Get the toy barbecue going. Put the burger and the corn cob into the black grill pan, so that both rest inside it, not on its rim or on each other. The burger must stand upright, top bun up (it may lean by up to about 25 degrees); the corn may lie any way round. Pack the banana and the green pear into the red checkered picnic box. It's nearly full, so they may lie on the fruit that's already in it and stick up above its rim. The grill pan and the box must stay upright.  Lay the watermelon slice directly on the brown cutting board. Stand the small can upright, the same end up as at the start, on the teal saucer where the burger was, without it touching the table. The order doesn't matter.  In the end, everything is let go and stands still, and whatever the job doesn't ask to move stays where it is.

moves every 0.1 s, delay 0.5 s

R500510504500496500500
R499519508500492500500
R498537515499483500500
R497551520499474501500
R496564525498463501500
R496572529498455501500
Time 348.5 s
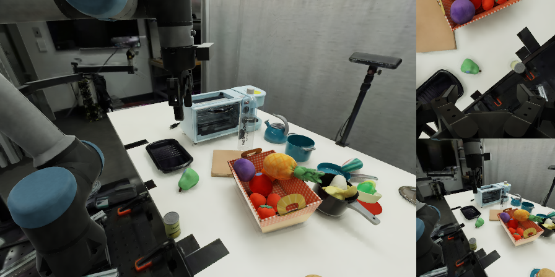C529 R487556373504600502485502401085

R495576531497449502500
R495577533497445502500
R494578534498444502500
R494578535498444502500
R494575532498450502500
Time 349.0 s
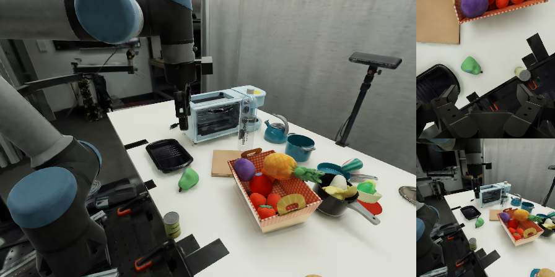C529 R487569379503600502509501400085

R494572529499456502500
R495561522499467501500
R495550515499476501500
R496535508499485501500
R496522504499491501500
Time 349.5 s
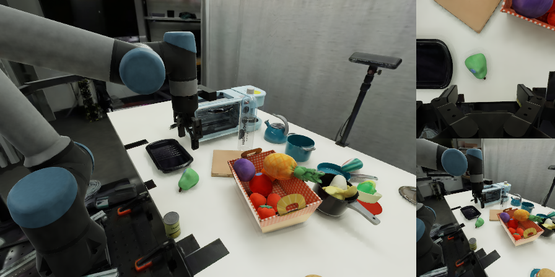C529 R487591389501600501562500421085

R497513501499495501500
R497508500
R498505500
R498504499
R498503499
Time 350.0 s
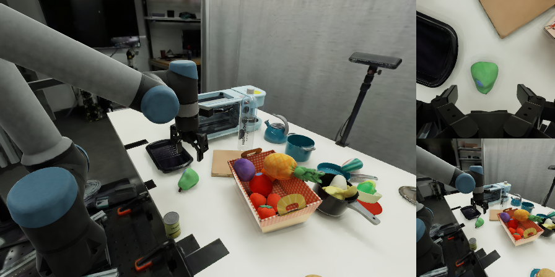C529 R486606395501600500582500442085

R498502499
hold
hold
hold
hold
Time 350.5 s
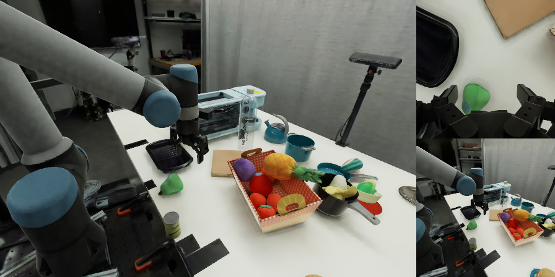C529 R486608395500600500583500444085

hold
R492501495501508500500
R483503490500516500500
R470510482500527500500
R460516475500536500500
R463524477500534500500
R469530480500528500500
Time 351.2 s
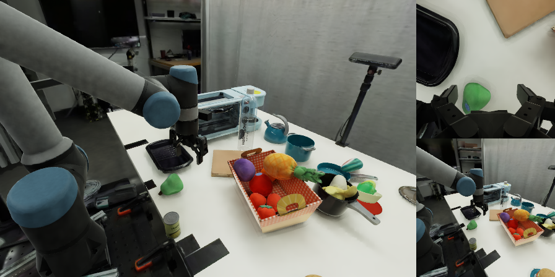C529 R485608395500600500583500444085

R480531487500519499500
R489529492500511499500
R495526496501506499500
R498525498501503500500
R499524499
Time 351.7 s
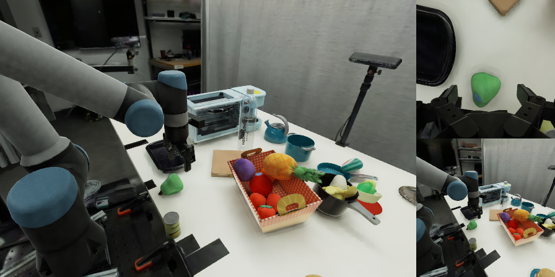C529 R475614389499600500561500421085

R500524499
R500523500
R500522500
R500516500
R501511500
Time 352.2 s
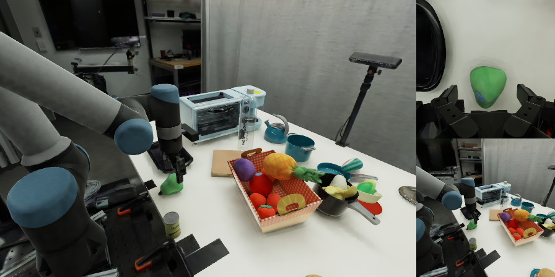C529 R473622387500600500555500417085

R501505500500500500460
R501501500500500500460
R501499500500500500460
R501498500
R501498500500500500460
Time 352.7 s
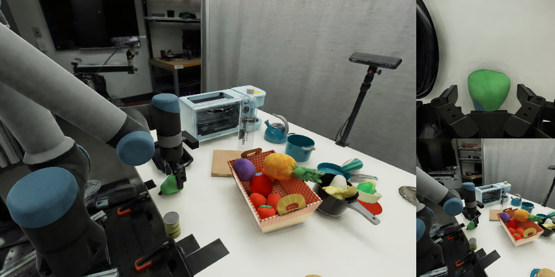C529 R472627387500600500555500417085

R501498500500500500460
R501498500500500500460
R501498500500500499460
R501498500500500499460
R501499500
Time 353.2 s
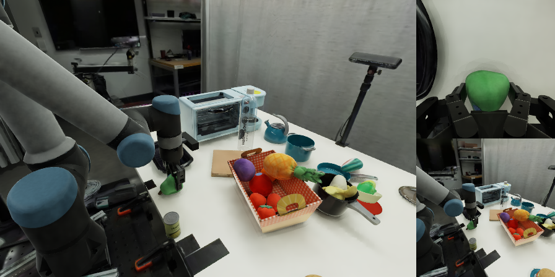C529 R472627387500600500555500417051

hold
hold
hold
hold
hold
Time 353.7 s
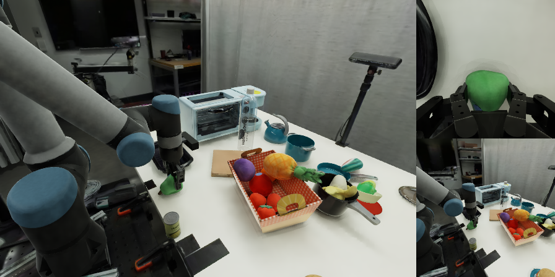C529 R472627387500600500555500417051

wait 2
R499490500
R500480500
R507463499500499501490
R514450497500497500490
R535443490500494500490
R553441483500491500490
R571445475500488500490
R583450469500485500490
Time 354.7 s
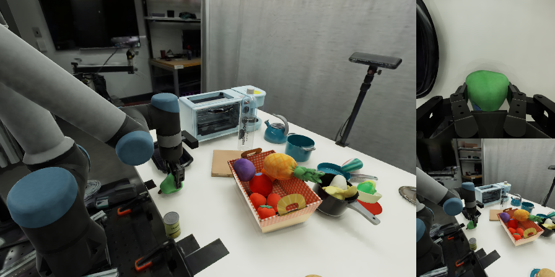C529 R473624387500600500555500417051

R591456463500483500490
R595462460500481500490
R598467458500480500490
R600471457500480500490
R602476458500480500490
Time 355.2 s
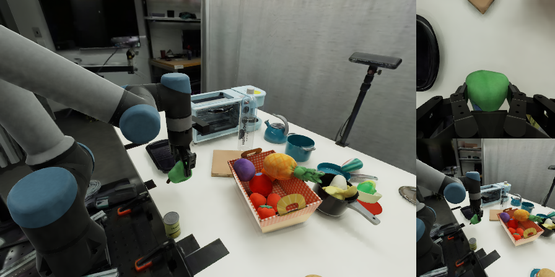C529 R486608383500600500562500422051

R603480460500480500490
R603486463500481500490
R603491467500483500490
R593497473500486500490
R584502479500488500490
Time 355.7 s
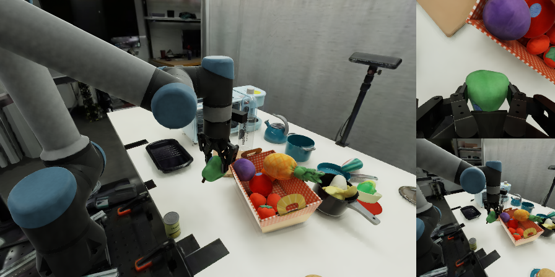C529 R515598371500600500576500436051

R565507485500492501490
R550511490500494501490
R532510493500496501490
R519507496
R511504497
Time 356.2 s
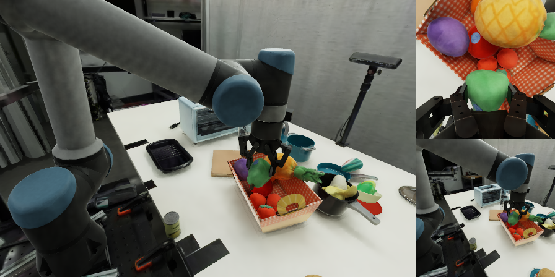C529 R544594361501600500587500450051

R506502498
R504501498
R503500498
R502500499
hold
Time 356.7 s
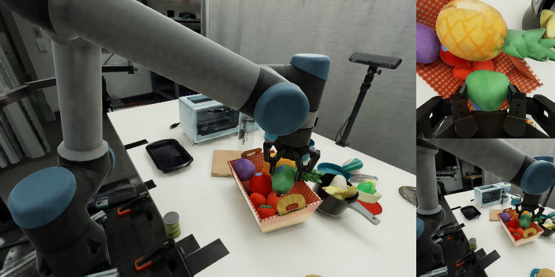C529 R556597358500600500589500455051

hold
hold
hold
R499512500
R498525500
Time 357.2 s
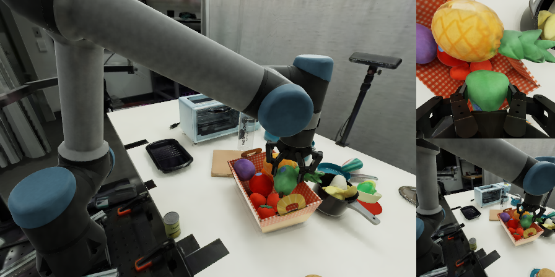C529 R557597358500600500589500455051

R498536500
R498545500
R498542500
R499538500
R499527500
R499517500
R499510500500500500525
R498506500500500500525
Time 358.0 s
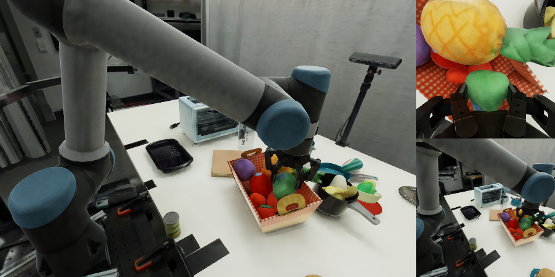C529 R557606358500600500589500455051

R498503500500500500525
R498502500500500500525
R499502500500500500525
R499501500500500500510
hold
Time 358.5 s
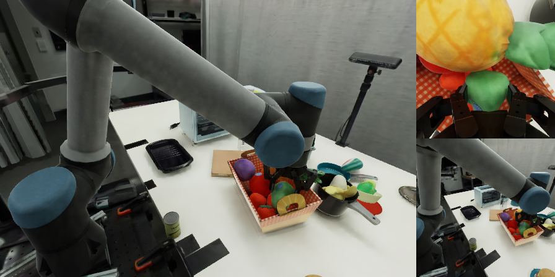C529 R557612358500600500589500455051

hold
hold
hold
hold
hold
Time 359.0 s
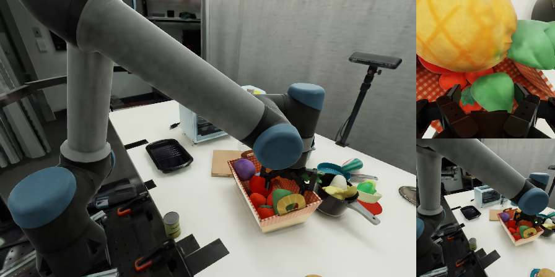C529 R556612358500600500589500455076

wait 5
R501489500
R501479500
R501462499500503500500
R502448499501505500500
R514436490503517501500
R526428482505527502500
R542434474506538504460
R555441469507546505460
R565457471507551507460
R572471475507554508490
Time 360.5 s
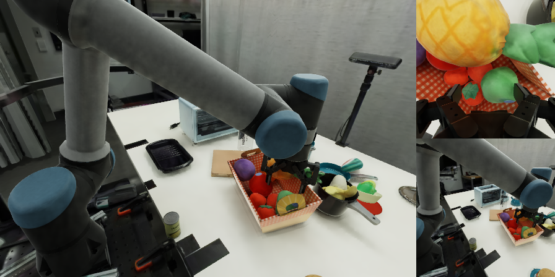C529 R557601357499600501587501450076

R577485486507555510464
R581495495507556511479
R583504508507555512494
R584510517506554512494
R577516524505546512500
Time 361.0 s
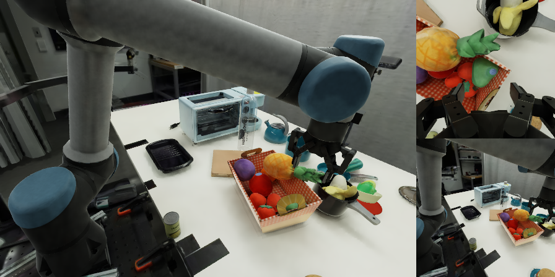C529 R571586349497600508560509420051

R569519528504540511500
R552521526503529509500
R538521523502521506500
R523517517501513504500
R513512512501508502500
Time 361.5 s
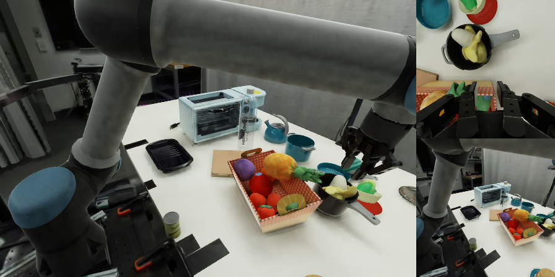C529 R598585350493598519501519402030

R507508507500504501500
R503505505
R502503503
R501503503
R501502502
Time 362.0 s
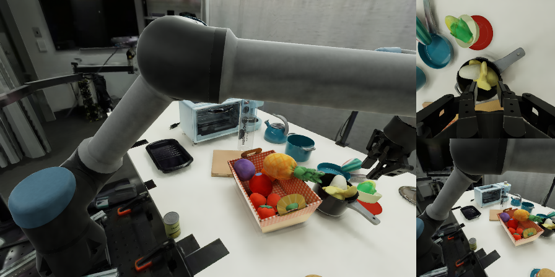C529 R609590355491597523479521404030

R501502501
hold
hold
hold
hold
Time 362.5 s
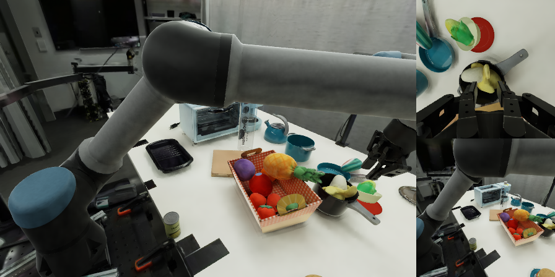C529 R610591356491597523477521405030

hold
R499508501
R498518503501500500500
R496532507
R495543510
R494544511
R495542510
R495535509
R496529507
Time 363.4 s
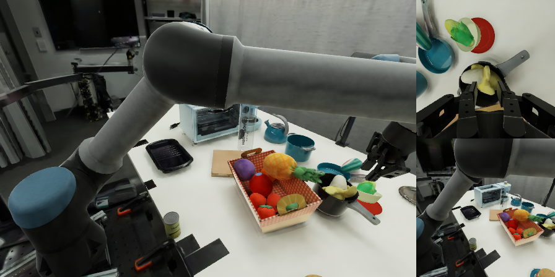C529 R610595357492597523478521405030

R496524506
R496521506
R497516504
R497511503
R498507502500500501470
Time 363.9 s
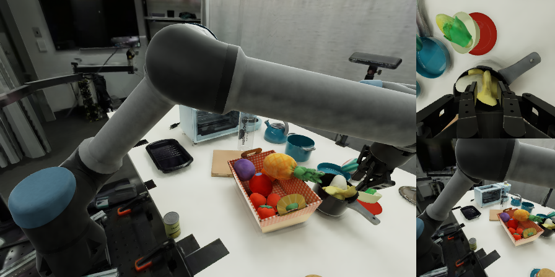C529 R609605359492597524478521405030

R498504502500500501470
R498502501500500501470
R498500501
R499498500500500501480
R499496500500500500491
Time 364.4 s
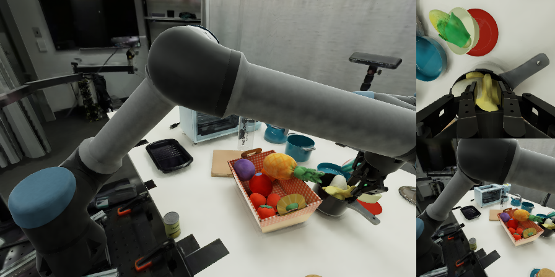C529 R609610361492597524478521405030

R499494500500500500492
R499493499500500500493
R499490499500500500493
R499488499
R500488499
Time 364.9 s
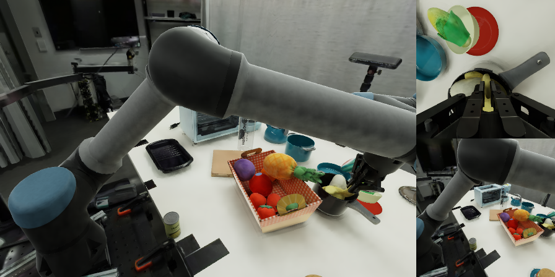C529 R608610361491597524478521405007

R500489499
R501491499
R501492499
R501493499
R501493499
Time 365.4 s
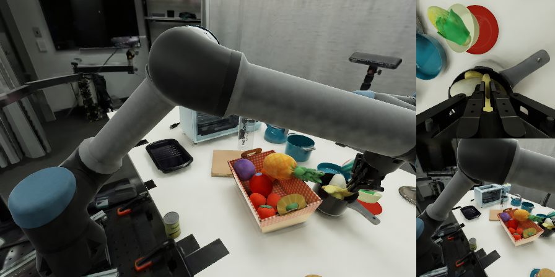C529 R608609361490597524477521405007

R501494499
R501495499
R500497499
hold
hold
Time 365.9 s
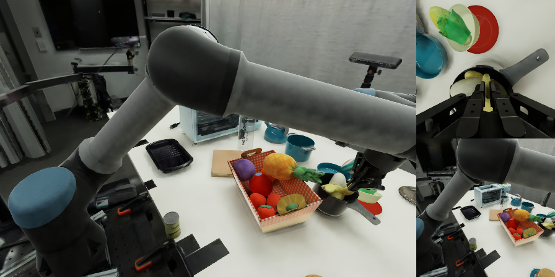C529 R608608361490597524478521405007

hold
R500502500
R500503500
R500503500
R500503500
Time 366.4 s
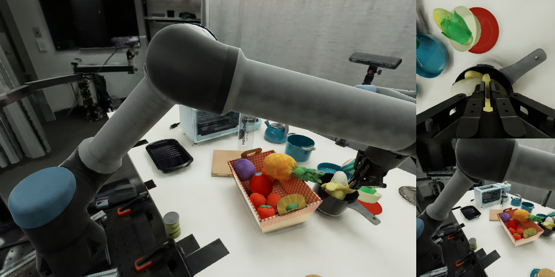C529 R608606361491597524478521405007

R500503500
R500502500
R500502500
R499502500
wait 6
R502490499
R504480499
R506467498
R507457497
R508447496
R509441496499499499494
R510429493498498498494
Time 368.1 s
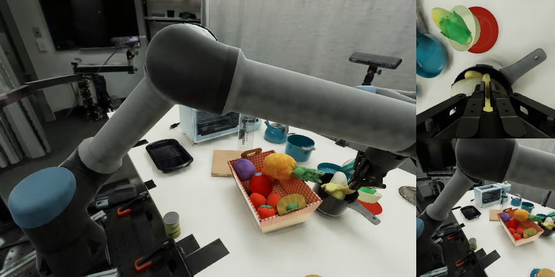C529 R608606360491597524478521405007

R511420491497496498494
R500421488496495498494
R489424487496495498494
R463437490495494497494
R442446493494493497494
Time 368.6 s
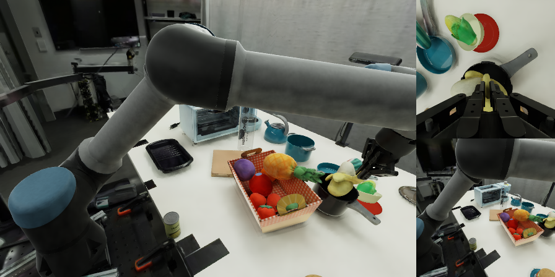C529 R610592359491597523478521405007

R421458499493492496494
R406467503492491496494
R396477507491491495494
R391485510491490495494
R389498510490490496494
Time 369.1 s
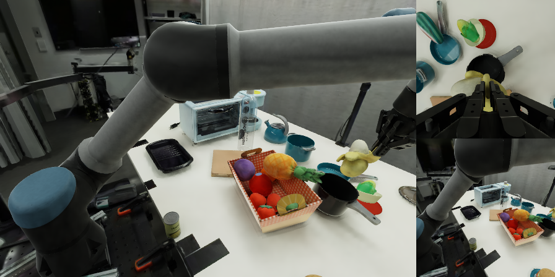C529 R607572356491598519483517403007

R389508509491490496494
R402528503491491497494
R415544498492492497494
R440554492494493497494
R461560489495494498494
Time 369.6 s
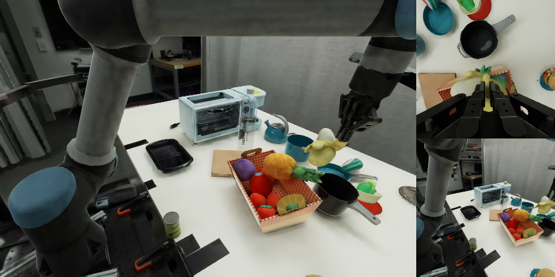C529 R578564358494599509493509401006

R478553490496495498494
R490544491497497499494
R496529494498498499494
R498517496
R499509498
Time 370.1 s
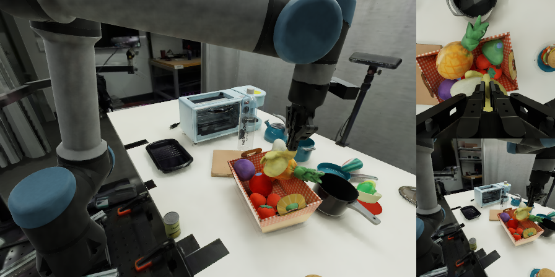C529 R552578357496600500502500400006

R500504499
hold
hold
hold
hold
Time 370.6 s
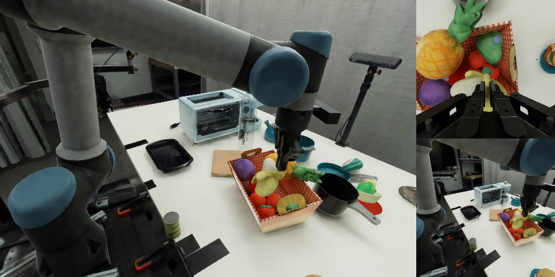C529 R550587356497600498504498400006

R500511500
R500524500
R500535500
R500543500
R500540500
R500536500
R500525500
R499516500
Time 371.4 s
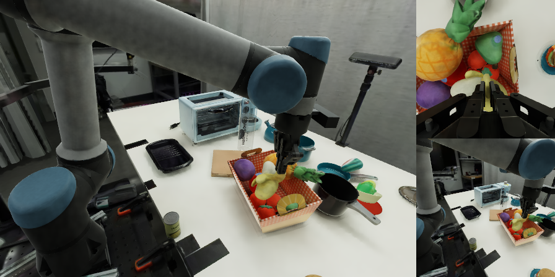C529 R550591356497600498504498400006

R499509500500500500530
R499505500500500500530
R498504500500500501530
R498503500500500501530
R498503500500500501522
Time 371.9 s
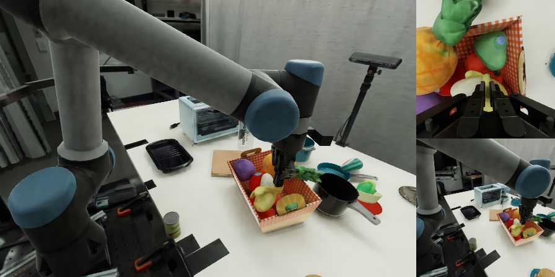C529 R551600356497600498504498400006

R499501500500500501507
R499501500
hold
hold
hold
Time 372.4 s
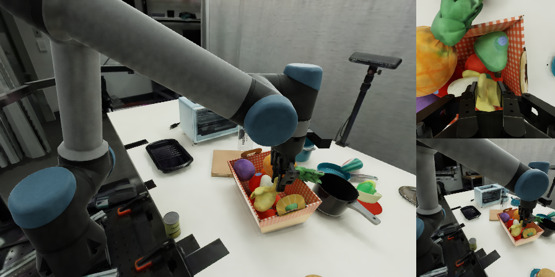C529 R550601356498600498504498400036

hold
hold
hold
hold
hold
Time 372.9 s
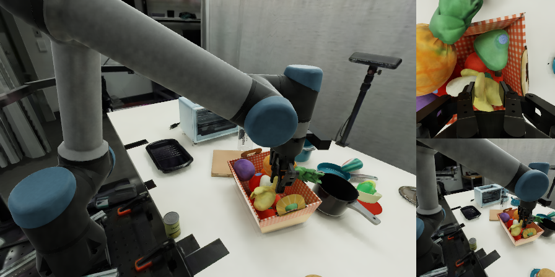C529 R550601356497600498504498400036

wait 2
R500488500
R501477501
R501459500
R502444498
R505443485
R508447472501500499500
R511468448501501499540
R513489429501501498540
R512511413501501498540
R511527404501501498540
R508538399501501498540
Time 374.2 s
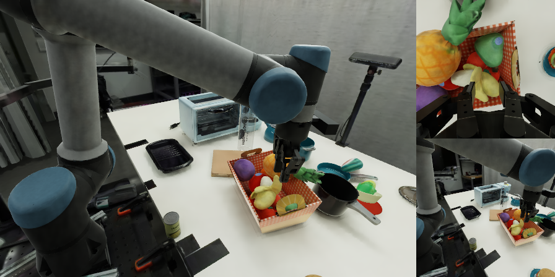C529 R551589354497600498504498400036

R506545398502501499524
R506545406502500499510
R505543415501500499510
R505538435
R504533452
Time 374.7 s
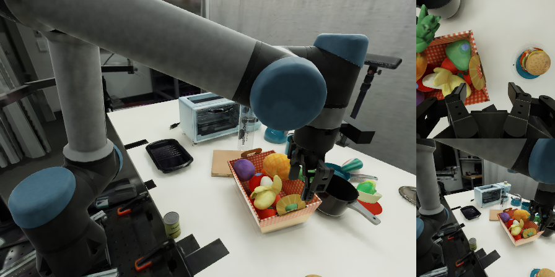C529 R555590327499600499503499400075

R502524471
R501517484
R499510492
R499506497
R498504499
